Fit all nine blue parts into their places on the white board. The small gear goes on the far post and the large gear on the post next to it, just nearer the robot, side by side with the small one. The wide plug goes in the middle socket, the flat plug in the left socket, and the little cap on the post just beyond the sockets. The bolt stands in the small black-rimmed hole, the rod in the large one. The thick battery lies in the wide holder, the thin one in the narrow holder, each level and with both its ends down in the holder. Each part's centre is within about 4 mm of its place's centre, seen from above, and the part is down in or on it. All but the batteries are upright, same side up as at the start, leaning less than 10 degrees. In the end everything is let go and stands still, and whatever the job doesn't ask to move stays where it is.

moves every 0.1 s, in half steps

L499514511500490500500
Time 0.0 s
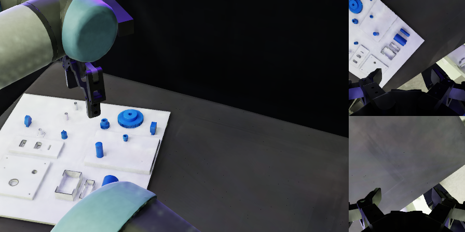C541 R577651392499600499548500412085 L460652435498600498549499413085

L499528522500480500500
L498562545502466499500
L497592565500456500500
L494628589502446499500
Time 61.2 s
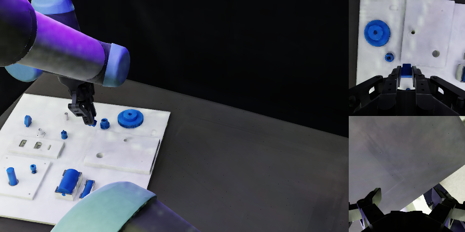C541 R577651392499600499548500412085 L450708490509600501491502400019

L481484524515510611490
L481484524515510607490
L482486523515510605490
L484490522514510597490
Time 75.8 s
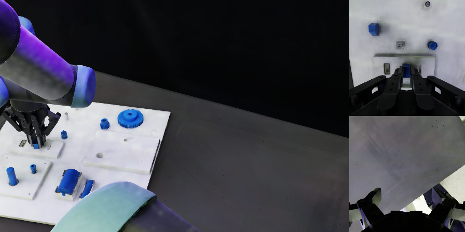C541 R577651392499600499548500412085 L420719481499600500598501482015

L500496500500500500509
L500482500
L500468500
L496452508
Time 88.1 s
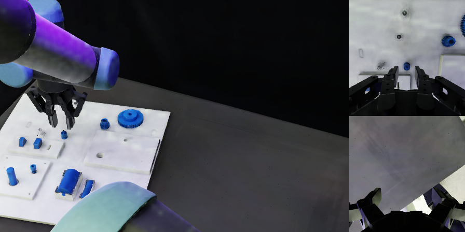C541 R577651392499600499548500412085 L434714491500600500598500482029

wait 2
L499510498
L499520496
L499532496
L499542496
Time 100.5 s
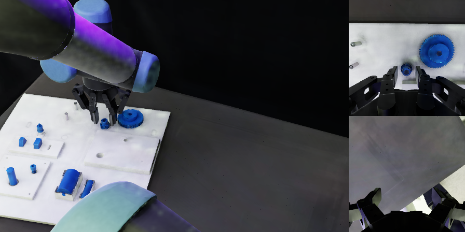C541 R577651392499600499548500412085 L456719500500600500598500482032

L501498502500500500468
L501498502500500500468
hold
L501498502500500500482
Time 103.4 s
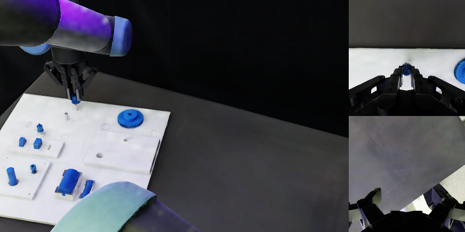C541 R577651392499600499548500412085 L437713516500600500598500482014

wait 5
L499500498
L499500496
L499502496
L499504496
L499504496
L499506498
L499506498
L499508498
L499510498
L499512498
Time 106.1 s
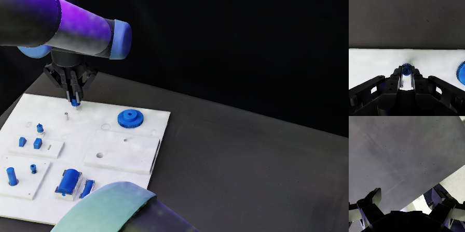C541 R577651392499600499548500412085 L437715516500600500598500482014

L500522500
L501526502
L501524502
L501522502
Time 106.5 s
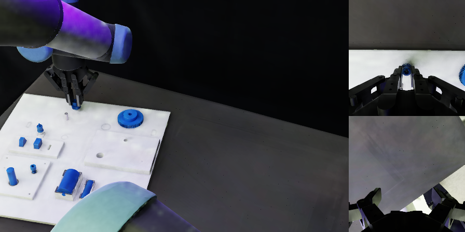C541 R577651392499600499548500412085 L437718516500600500598500482014

L501514502500500500514
L501508502500500500509
L501502502500500500509
L501498502500500500509
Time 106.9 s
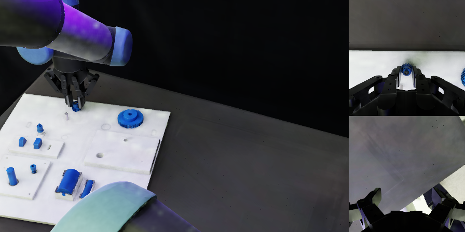C541 R577651392499600499548500412085 L437719516500600500598500482021

L501484502
L501470502
L504458501
L507450502
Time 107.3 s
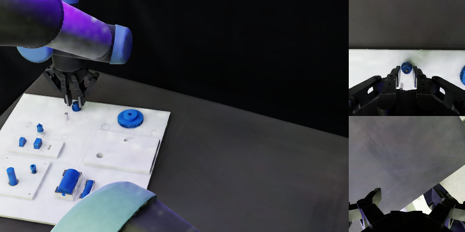C541 R577651392499600499548500412085 L437718516500600499598500482022

L534456495502500499525
L561466488502500499525
L611476473502500499525
L652484461502500499525
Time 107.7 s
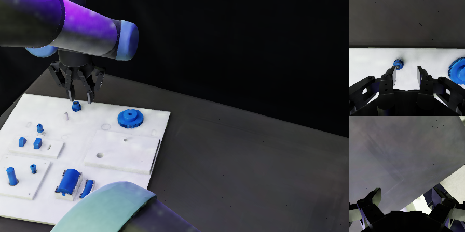C541 R577651392499600499548500412085 L443714514500600499598500482042

L672490452502500499511
L679494450
L652500457
L621506465
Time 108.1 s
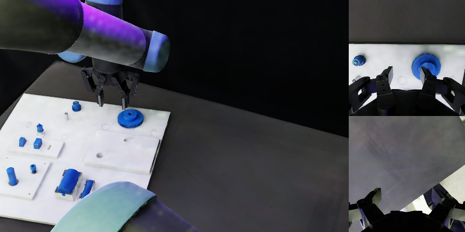C541 R577651392499600499548500412085 L463715509500600499598500482048

L581504479
L551502487
L528498495
L516498497
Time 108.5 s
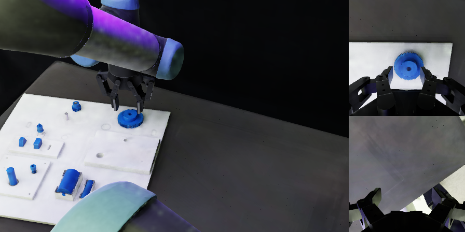C541 R577651392499600499548500412085 L470715506500600500598500482048

L508498499
L506496500
L504496501
L503496501
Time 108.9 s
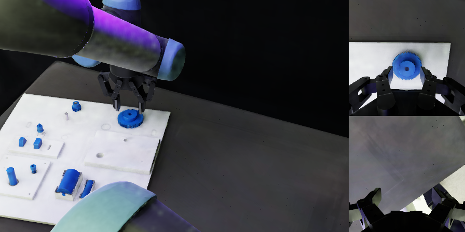C541 R577651392499600499548500412085 L471715506500600500598500482048

hold
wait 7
L500512500
L500524500
L500530500
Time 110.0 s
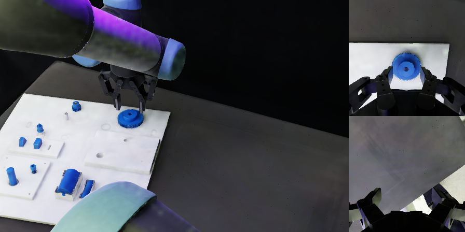C541 R577651392499600499548500412085 L472715507500600501598500482048

L499538498
L497532499
L497526497
L497520497
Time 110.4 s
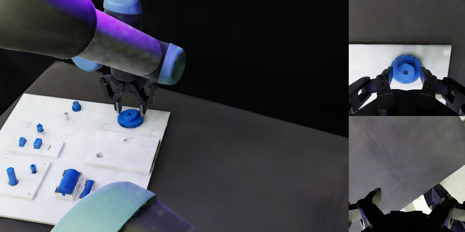C541 R577651392499600499548500412085 L472718507500600501598500482048

L496516495
L496514495
L496512495
L496510495
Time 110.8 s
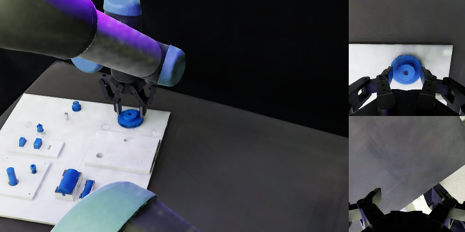C541 R577651392499600499548500412085 L472719507500600501598500482048

L499508496
L499504498
hold
hold
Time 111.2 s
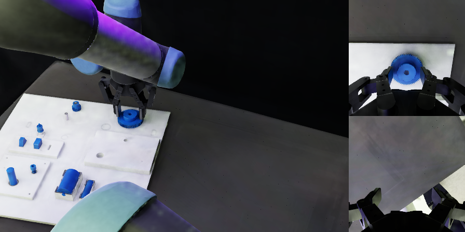C541 R577651392499600499548500412085 L471720506500600500598500482048

hold
hold
L501498502500500500460
L501498502500500500460
L501498502500500500460
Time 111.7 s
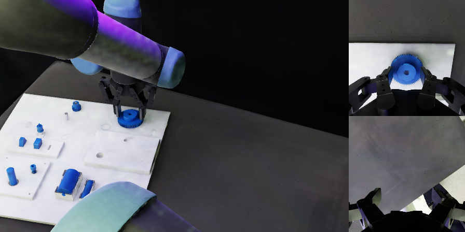C541 R577651392499600499548500412085 L471720506500600500598500482040

hold
L501498502500500500466
L500498500500500500469
L500498500500500500469
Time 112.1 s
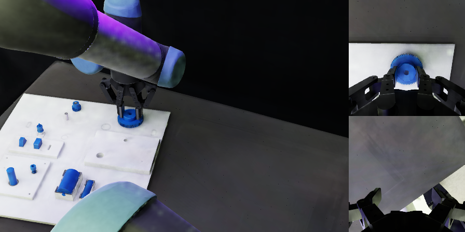C541 R577651392499600499548500412085 L471720506500600500598500482031

L500500500500500500469
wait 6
L498484501
L494470500
L468450500
L443434500
L395442502
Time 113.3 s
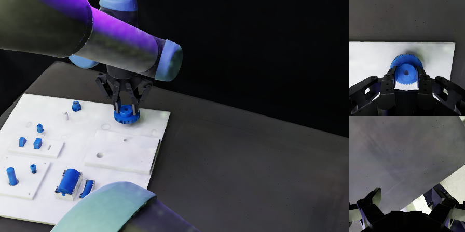C541 R577651392499600499548500412085 L468715506500600500598500482031

L356456500
L327472502
L310484499
L326498498
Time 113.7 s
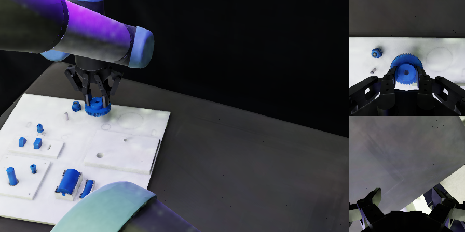C541 R577651392499600499548500412085 L449711507500600500598500482031

L349510496
L393518496
L431522496
L461520496
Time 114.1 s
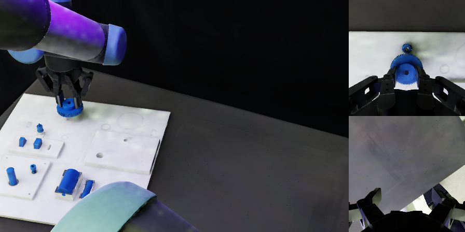C541 R577651392499600499548500412085 L435712507500600500598500482031

L479516494
L490512495
L494508496
L496506495
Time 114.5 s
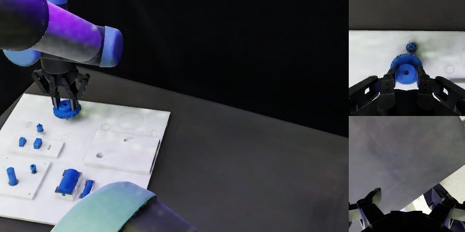C541 R577651392499600499548500412085 L433714507500600500598500482031

L499506496
L499506496
L499504498
hold
hold
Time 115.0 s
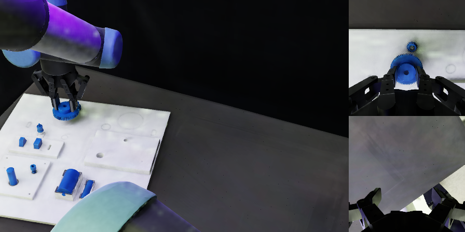C541 R577651392499600499548500412085 L433714507500600500598500482031

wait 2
L500500500
L499500498
hold
L499502498
L499502498
L500504500
L500504500
L500506500
L500508500
L501508502
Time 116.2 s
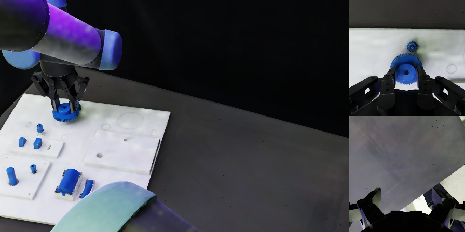C541 R577651392499600499548500412085 L433715507500600500598500482031

L501506502
L500504500
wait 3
L500506500
L499512498
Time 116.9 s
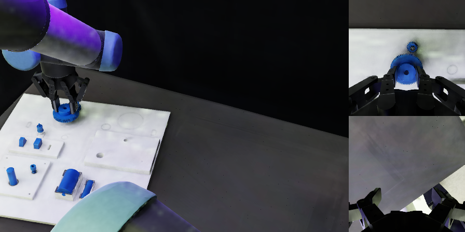C541 R577651392499600499548500412085 L433716507500600500598500482031

L499516498
L499518498
L499518498
L499518498
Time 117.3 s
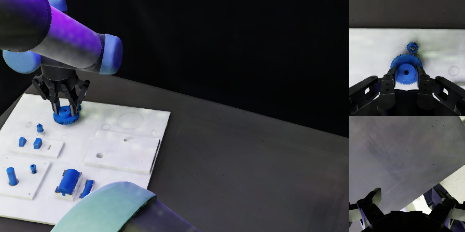C541 R577651392499600499548500412085 L433718507500600500598500482031

L500518500
L500516500
L500512500500500500514
L500506500500500500509
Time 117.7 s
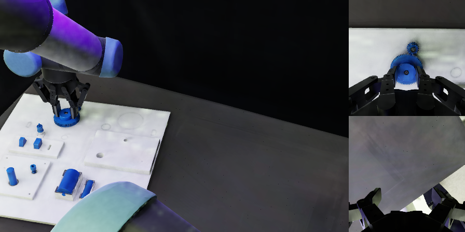C541 R577651392499600499548500412085 L433720507500600500598500482031

L500502500500500500509
L500500500500500500509
hold
L500498500
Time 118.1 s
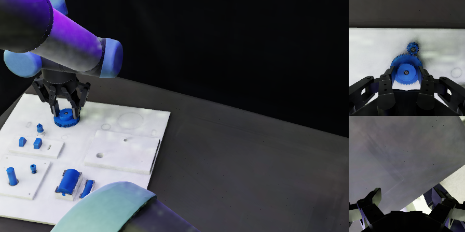C541 R577651392499600499548500412085 L433720507500600500598500482039

L500480500
L500462500
L502430493500500500540
L506402487500500500540
L519394456500500500540
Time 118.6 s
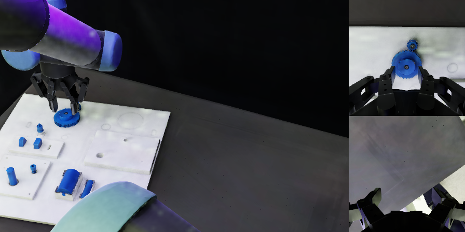C541 R577651392499600499548500412085 L433714505500600499598500482047

L532392426502502499540
L546402393502502499531
L554414368502502499517
L554430368500500500506
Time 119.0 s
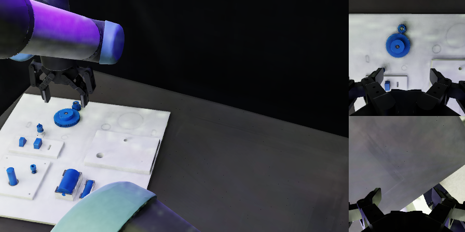C541 R577651392499600499548500412085 L437703494500600500598500481082

L552442373500500500505
L541456397
L532466421
L522476448
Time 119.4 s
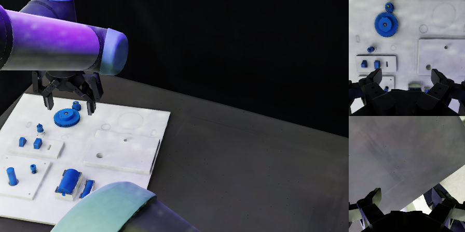C541 R577651392499600499548500412085 L442697481500600499598500481084

L514484468
L509490482
L506492492
L503494495
